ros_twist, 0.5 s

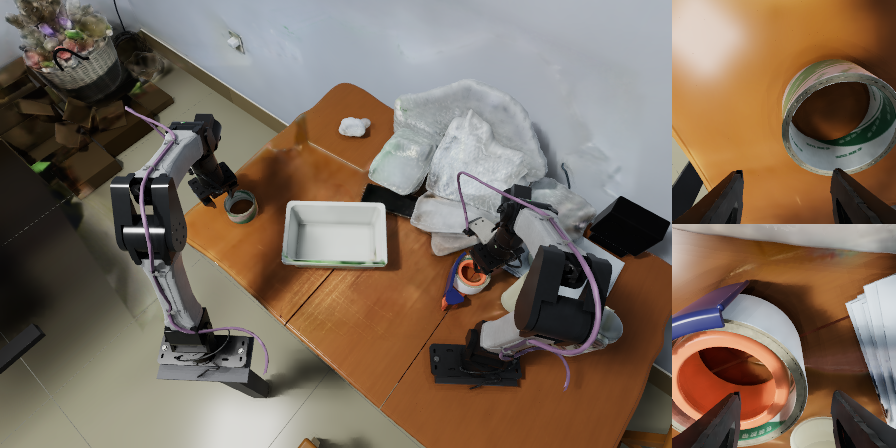R 226 -359 63, -1 1 -100, 48 -88 -1, 47. L 368 319 100, -1 0 -100, 66 -75 0, 45. Camera -165 -4 959, 48 2 -88, 4 -100 0

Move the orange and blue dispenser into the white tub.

right_twist: {linear: {x: -0.022, y: 0.006, z: -0.028}, angular: {x: 0.02, y: 0.08, z: 0.00}}
right_gripper: {position: 0.003}
left_twist: {linear: {x: 0.000, y: 0.000, z: 0.000}, angular: {x: 0.00, y: 0.00, z: 0.00}}
left_gripper: {position: 0.044}
